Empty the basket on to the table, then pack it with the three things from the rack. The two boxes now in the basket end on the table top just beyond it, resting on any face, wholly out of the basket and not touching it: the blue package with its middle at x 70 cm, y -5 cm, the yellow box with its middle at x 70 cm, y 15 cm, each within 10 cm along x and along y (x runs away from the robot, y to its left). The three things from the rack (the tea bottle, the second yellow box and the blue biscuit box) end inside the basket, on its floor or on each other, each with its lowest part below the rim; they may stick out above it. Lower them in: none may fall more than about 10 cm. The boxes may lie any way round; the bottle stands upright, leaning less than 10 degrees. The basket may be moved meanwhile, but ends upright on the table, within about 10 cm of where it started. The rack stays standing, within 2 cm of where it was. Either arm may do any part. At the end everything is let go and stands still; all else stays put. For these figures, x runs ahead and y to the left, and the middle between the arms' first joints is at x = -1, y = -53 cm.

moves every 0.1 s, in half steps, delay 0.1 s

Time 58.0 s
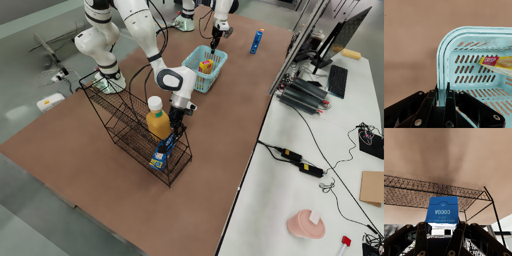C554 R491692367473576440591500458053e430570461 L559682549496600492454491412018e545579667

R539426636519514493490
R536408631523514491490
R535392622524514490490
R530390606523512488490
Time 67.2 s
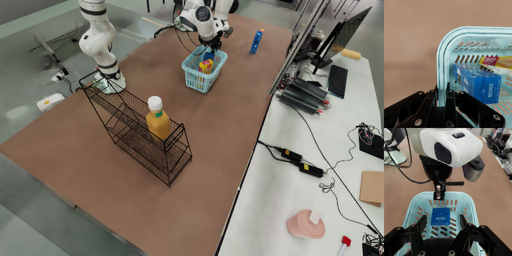C554 R550657523528577557590500456076e421560488 L559682549496600492454491412018e545579667

R370364385496512512500
R380384374496524512500
R388398369497534514500
R400420362497544514500
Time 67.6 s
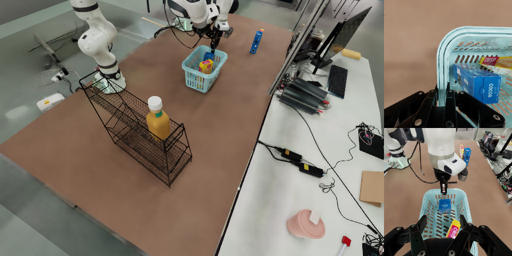C554 R538635506532577555587500450076e402555489 L559682549496600492454491412018e545579667

R410436358498552515500
R417448358500556514500
R423452360500558514500
R428452357500560514500
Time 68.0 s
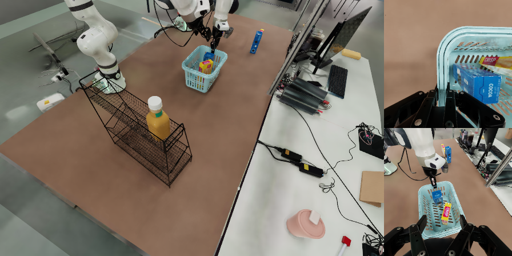C554 R530624484542578546572502430076e388554491 L559682549496600492454491412018e545579667

R432452356498562513500
R435452354500562512500
R438452355499564510500
R440452354499564510500
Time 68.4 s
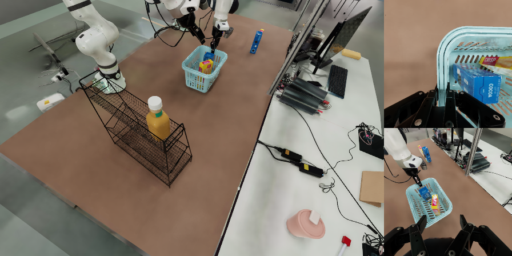C554 R522614459552580530546504411076e381554494 L559682549496600492454491412018e545579667

R443452354499564510500
R443450354499564510500
R446448352499564510500
R449446350501566509500
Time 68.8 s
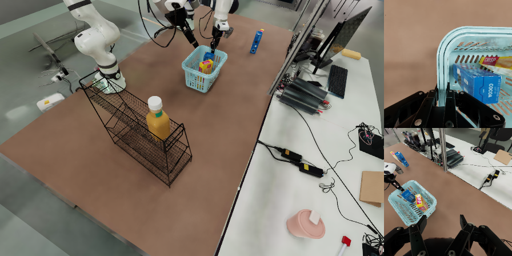C554 R516607438557581513518503402076e378555497 L559682549496600492454491412018e545579667

R451444349501566509500
R453444348501566509500
R455446347501564509500
R460448344501564509500
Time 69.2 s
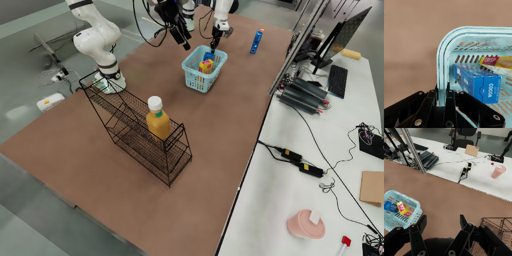C554 R510599419557582497491503400076e379555498 L559682549496600492454491412018e545579667

R460448341503566508500
R464448339503566508500
R464448339503566508500
R464448339501566509500
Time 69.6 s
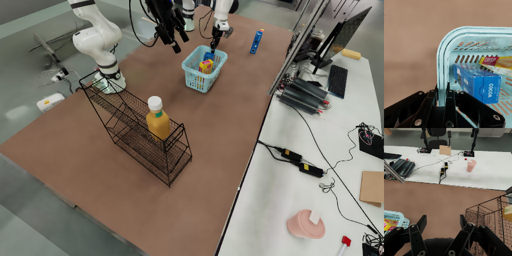C554 R503590395552583478459502409076e385554494 L559682549496600492454491412018e545579667

R464448339503566508500
R456454334503562508500
R449458330505558509500
R436476321505546509500
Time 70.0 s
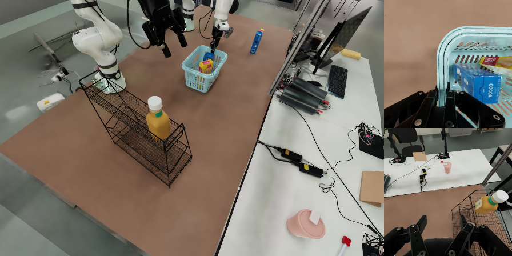C554 R499583375545582465438501422076e392554487 L559682549496600492454491412018e545579667

R425490314505534509500
R423504322505524509500
R424512335505516509500
R443510378505508509500
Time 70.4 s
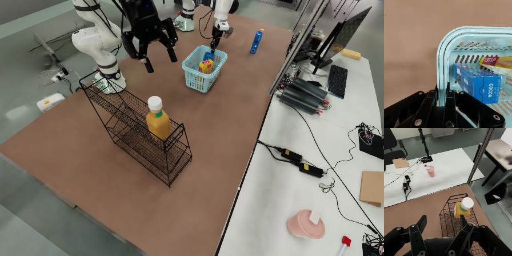C554 R489582350538583459426500433076e399556475 L559682549496600492454491412018e545579667

R459506415506504506500
R476500454505502504500
R483496480505502504500
R485496495505500504500
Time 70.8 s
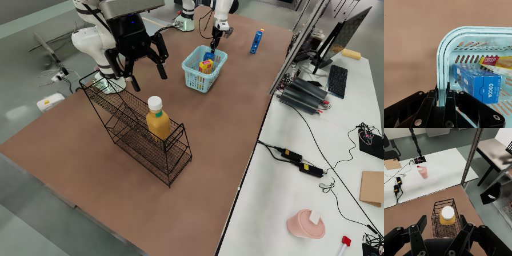C554 R485583336536583458425499434076e403558466 L559682549496600492454491412018e545579667

R485496502508502505500
R483500503508502505500
R484502501508502505500
R484502501507502503500
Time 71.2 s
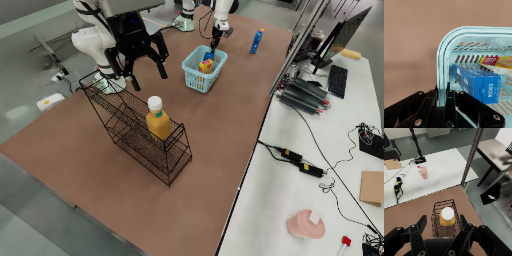C554 R485583336536583458425499434076e403558466 L559682549496600492454491412018e545579667

R483504499505502504500
R483504499505502504500
R483502499505502504500
R483502499505502504500
R483502499505502504500
R483502499505502504500
R483502499505502504500
R483502499505502504500
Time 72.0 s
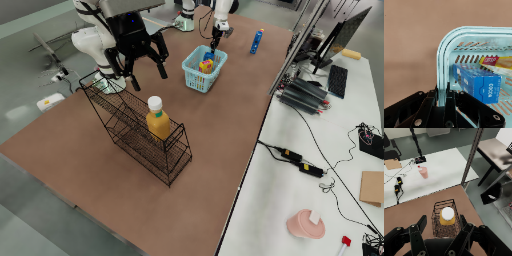C554 R484583336536584459425500434076e403558465 L559682549496600492454491412018e545579667

R488502500
R494502499
hold
hold
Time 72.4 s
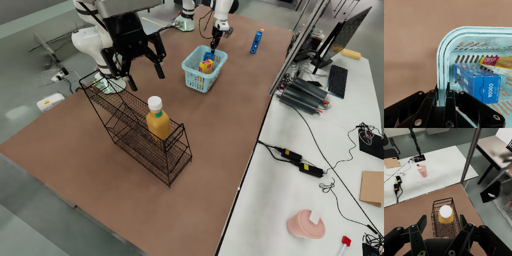C554 R483583336535584459425500434076e404558465 L559682549496600492454491412018e545579667

hold
hold
hold
R501508497
R503516493
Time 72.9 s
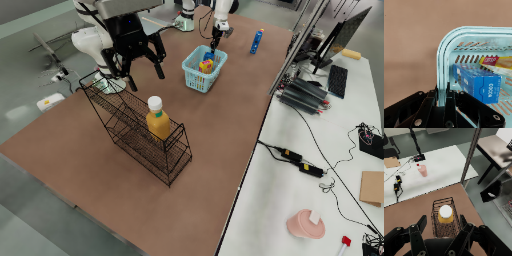C554 R483583336535585460425500434076e404559464 L559682549496600492454491412018e545579667

R510540482
R518562472
R525576464
R529582459
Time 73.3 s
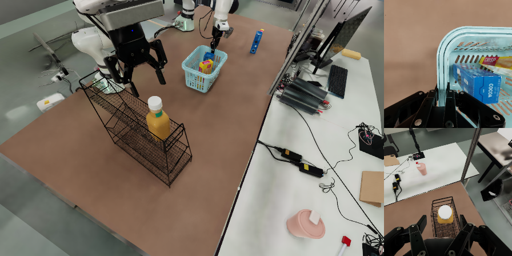C554 R484588334534586461425500434076e405559463 L559682549496600492454491412018e545579668

R527566467
R523548476
R514522489495500496460
R509504499495500496460
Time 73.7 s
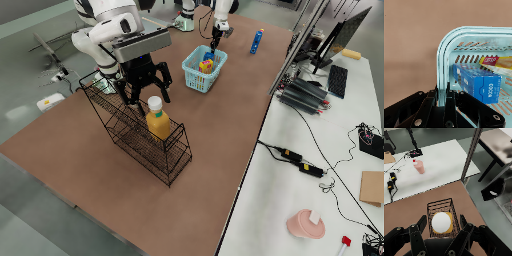C554 R487599329533586462424500435075e408562459 L559682549496600492454491412018e545579668

R505494504495500496460
R505492504495500496460
R503492505495500496460
R503490505495500496460
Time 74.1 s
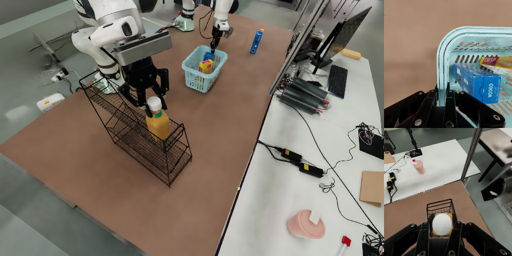C554 R487599328533586461424500435041e408562458 L559682549496600492454491412018e545579668

R501490506495500496461
R501488506495500496461
R501476509495500496461
R501466509495500496490
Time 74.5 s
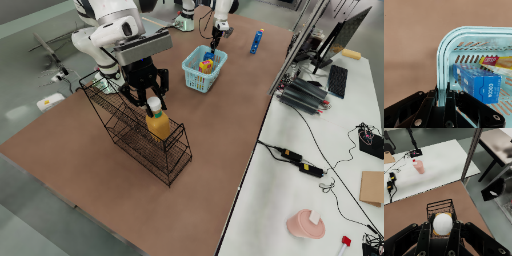C554 R487599328533586461424500435039e408562458 L559682549496600492454491412018e545579668

R500436512495500496490
R497408514495500496490
R500392523
R503386531
R518410559
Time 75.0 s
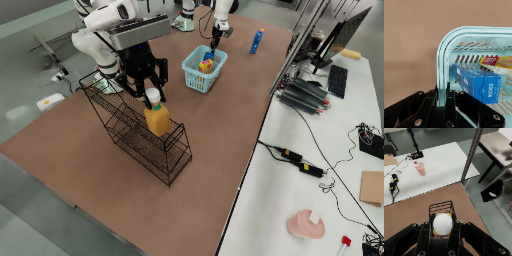C554 R487590330534586461425499434039e408562459 L559682549496600492454491412018e545579668

R534432585
R543454603
R543468615499506498490
R528478598499506498490
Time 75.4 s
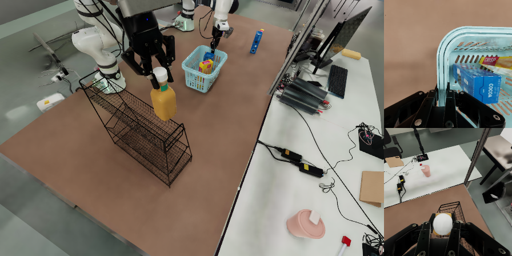C554 R494581341535585461426500432039e407560463 L559682549496600492454491412018e545579668

R513484579497506499490
R496488550497506499490
R488492531497508499490
R487492517496508498490
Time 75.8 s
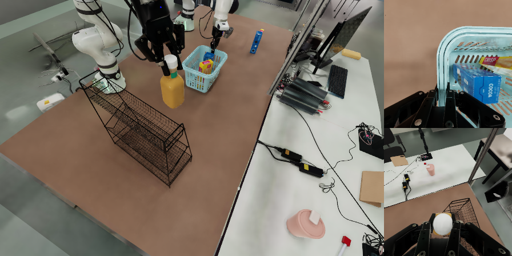C554 R497580349535586462427501432039e406558467 L559682549496600492454491412018e545578668

R490490514496508498490
R491488512494506499490
R491486512494506499490
R491486512494506499490
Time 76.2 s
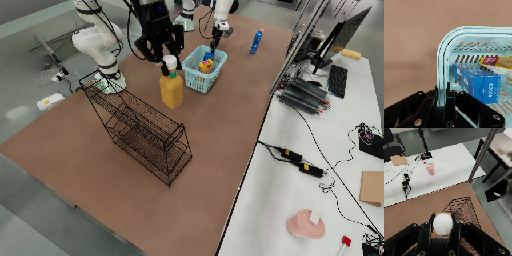C554 R497581349535586462426500433039e405558468 L559682549496600492454491412018e545578668

R491486512494506499490
R491486512494506499490
R493486511496506498490
R494484513496506498490
R494484513496506498490
R494484513495506496490
R494484513496506498490
R494484513496506498490
R494484513496506498490
R494484513496506498490
R494484513496506498490
R493486511496506498490
R495492510496504498490
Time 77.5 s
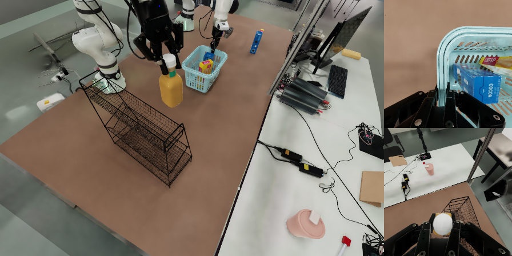C554 R496579350534586461425500434039e405558469 L559682549496600492454491412018e545578668

R498498504
hold
R504502495
R505500492
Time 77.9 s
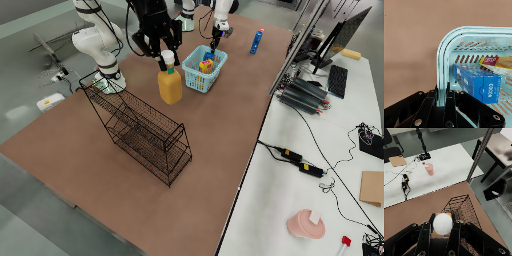C554 R495579352534586461425500434039e404557470 L559682549496600492454491412018e545578668

R505500492
R505498492
R505498492
R509500506
R513504518
R523512556
R530518590
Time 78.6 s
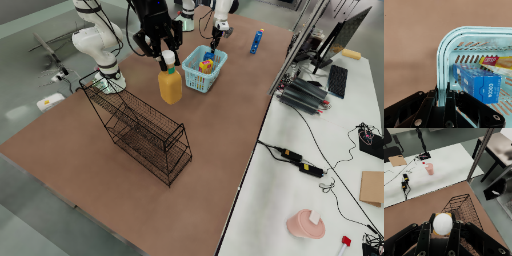C554 R496580354534586461424500435039e402556473 L559682549496600492454491412018e545578668

R539526631
R542532662
R542536678
R538540683
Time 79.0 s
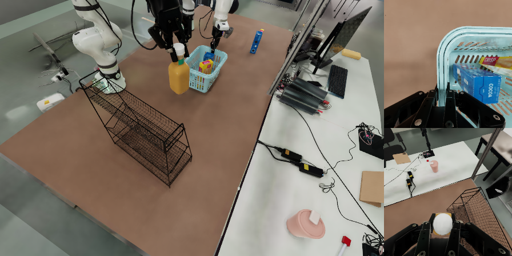C554 R503583372534586461425500434039e398555480 L559682549496600492454491412018e545578668

R534542681
R533544675
R534542672495502496490
R536542668495502496490
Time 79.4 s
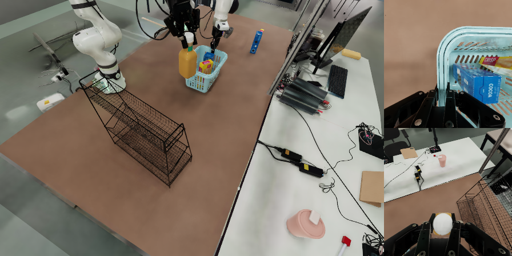C554 R511589401533586462425500434039e390554492 L559682549496600492454491412018e545578668

R538540667495500496490
R538540664495498496490
R540540663495496496490
R539540662497494495490
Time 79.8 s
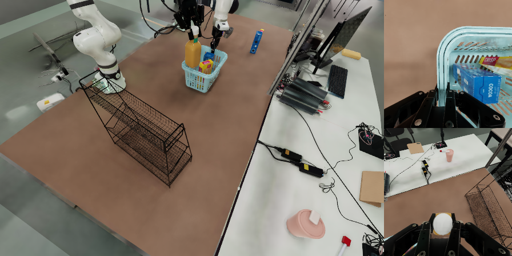C554 R517596429533586461425499434039e385555501 L559682549496600492454491412018e545578668

R539540662497492495490
R538542660497492495490
R538542660497490495490
R538544660498488497490
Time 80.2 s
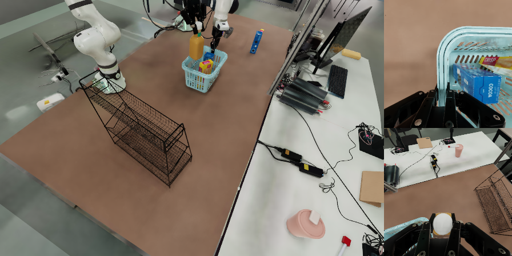C554 R522603456535586462428499431039e382556506 L559682549496600492454491412018e545578668

R538544660500484496490
R538544660500482496490
R540546659500482496490
R541550661500482496490
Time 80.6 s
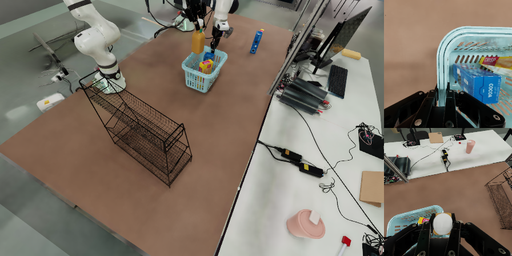C554 R526611482538585464434498425039e381557508 L559682549496600492454491412018e545578668

R543570645501482494490
R542590629502484496490
R537616586503488498490
R532632551503492498490
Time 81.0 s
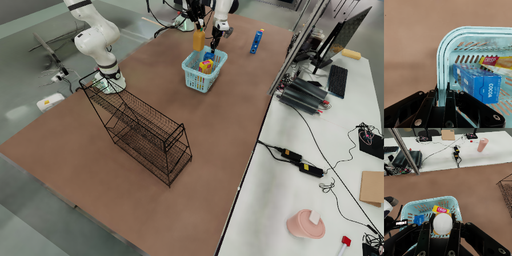C554 R528622505542584466440498420039e383557509 L559682549496600492454491412018e545578668

R529640520503496498490
R525642503
R524642497
R521640499506498499490
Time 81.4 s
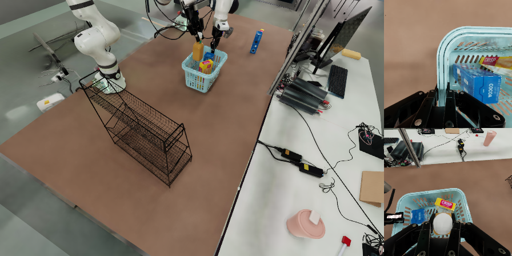C554 R530643510542584466442497419039e390556507 L559682549496600492454491412018e545578668

R520640502508498497490
R519640505508498497490
R521638508508500497490
R521638511511500498490
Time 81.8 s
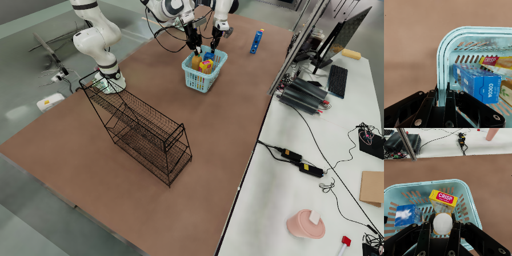C554 R529664508543583464442495419039e401556501 L559682549496600492454491412018e545578668

R524616516513500499490
R524596516514500500490
R523568511511502503490
R526544508507504500490
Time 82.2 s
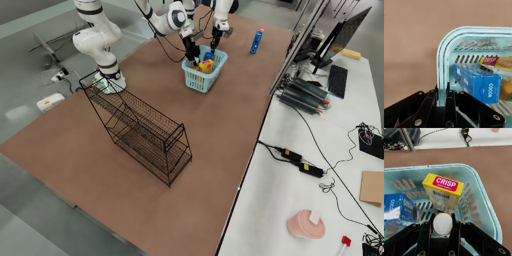C554 R529682509544584467443498418039e415558489 L559682549496600492454491412018e545578668

R526520508
R523506507
R519500507
R515500505
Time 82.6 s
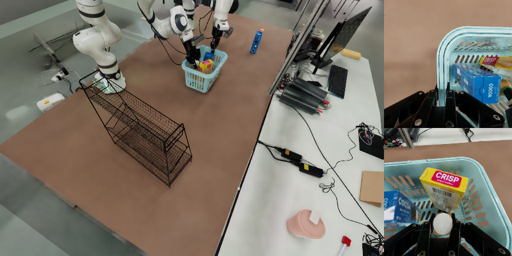C554 R530686509544584468442499418039e421560483 L559682549496600492454491412018e545578668

R515500505
R515500505
R514500503
R511500503
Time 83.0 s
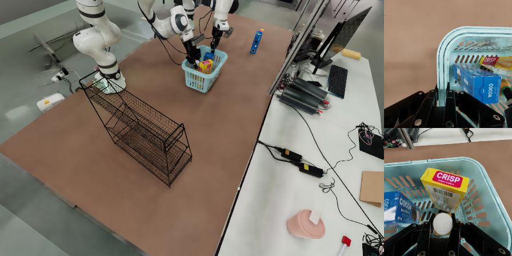C554 R531686510544584468442499419039e421561483 L559682549496600492454491412018e545578668

R510500501
R510500501
R510500501
R510500501
R510500501
R510500501
R508500502
R507500500
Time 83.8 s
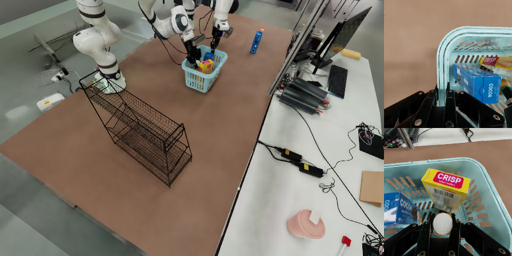C554 R532686510543584468442500419039e422561483 L559682549496600492454491412018e545578668

hold
hold
hold
hold
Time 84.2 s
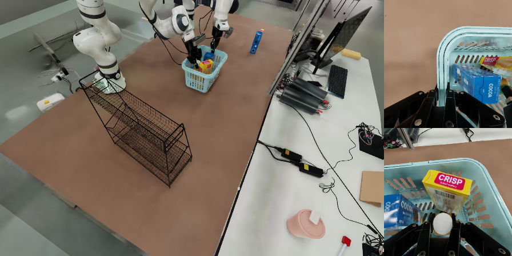C554 R533686510543584469441500419039e423561482 L559682549496600492454491412018e545578668

hold
R497500499500498500519
R497500499500498500519
R497498499500498500519
R496498500501500502513
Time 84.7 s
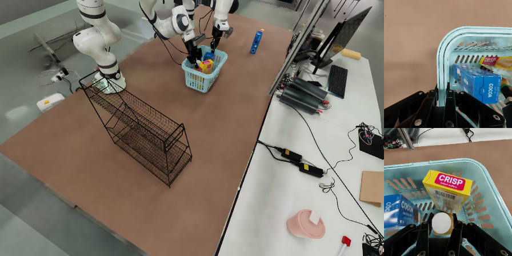C554 R533686510544584469442500419054e423561482 L559682549496600492454491412018e545578668

R494500501
R493502500
R491504501
R491504501
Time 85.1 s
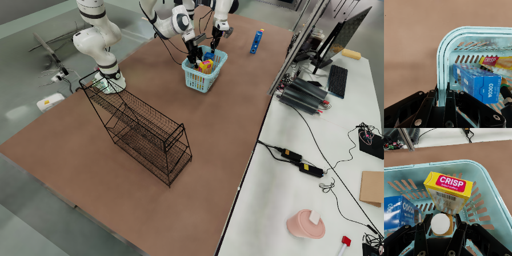C554 R533686510544584469441500419058e423561482 L559682549496600492454491412018e545578668

R490504499
R490504499
R490504499
R490504499
R490504499
R490504499
R490504499
R490504499
R491502501
R494500499
hold
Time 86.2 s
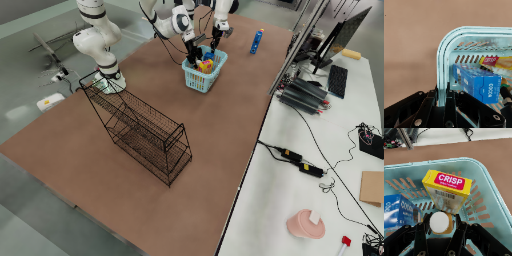C554 R532686510543585469441500419058e423561482 L559682549496600492454491412018e545578668

hold
hold
hold
hold
hold
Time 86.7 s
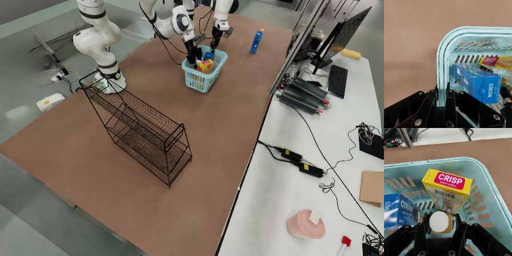C554 R532686510543585469441500419058e423561482 L559682549496600492454491412018e545578668

hold
R498498501
hold
R498486504
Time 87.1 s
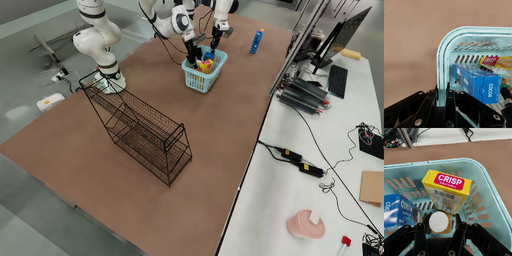C554 R532686510543585468441499419058e422561483 L559682549496600492454491412018e545578667

R498472504
R494432506
R490396506
R482366497
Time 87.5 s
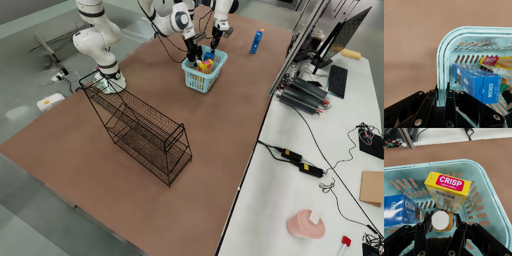C554 R532680512541587472441501419058e416559488 L559682549496600492454491412018e545578667

R482382490491498494500
R474366476488498491500
R453372440489500493500 L502494503
R439372409492500495500 L503488505
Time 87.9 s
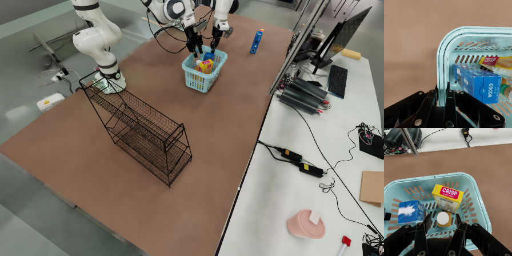C554 R529662510541586471442500419058e398556502 L559682549496600492454491412018e545578668

R423378376494500494500 L506476513
R412388362 L510464520
R404402357 L516464537
R399410360 L524464554
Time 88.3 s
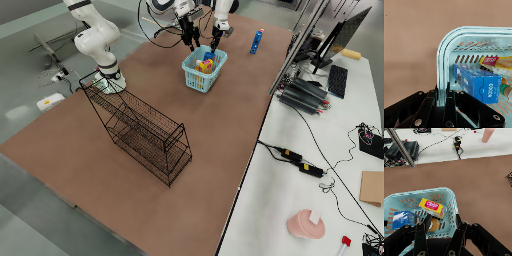C554 R520643490545584469442501419058e377558509 L560681550496600492454492412019e545578669

R404426376 L533470580
R412436392500498507500 L538476606
R431460427501498509500 L543480631
R449478452501498509500 L546482646
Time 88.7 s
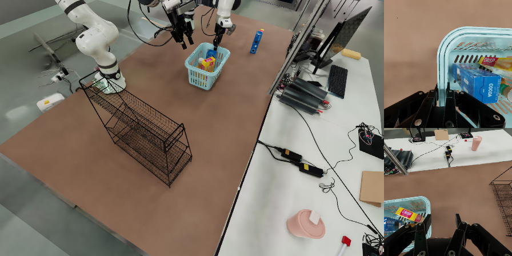C554 R509629470546583468441501419058e363561509 L566680559496600494455493411019e544573674

R470500481501498509500 L548484656
R482512497504498510500 L546486662
R490520506504498510500 L545486663496500498490
R491520508504498510500 L543486664
